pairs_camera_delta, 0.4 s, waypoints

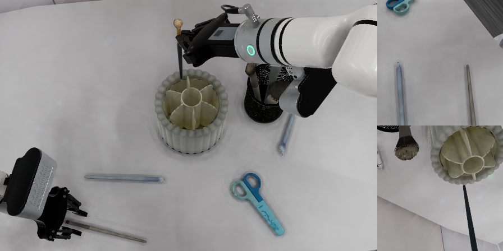R -5 -130 844, -61 -14 78, -61 72 -34, 5. L -196 168 989, 52 39 76, -24 92 -31, 23. Camera 1029, 0 -32 -95

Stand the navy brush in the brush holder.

R: position x=+1 y=+26 z=+67 rotation rx=+0.1 ry=-1.0 rz=+0.6 grip=-5 | L: position x=+0 y=+7 z=+20 rotation rx=+0.0 ry=+0.0 rz=-0.1 grip=+1
